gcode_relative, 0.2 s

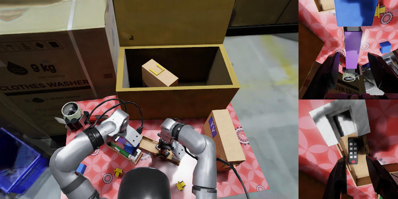R 279 -71 63, -2 0 -100, -76 65 2, 34. L 292 128 196, 9 15 -98, -84 54 1, 49. Camera 3 0 899, 55 1 -83, 0 -100 0

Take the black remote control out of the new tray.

T1 G91 G1 X-0.7 Y1.3 Z-4.9 A-0.1 B-0.8 C6.5 S33.0
T2 G91 G1 X0.0 Y0.0 Z0.0 A0.0 B0.0 C0.0 S48.9
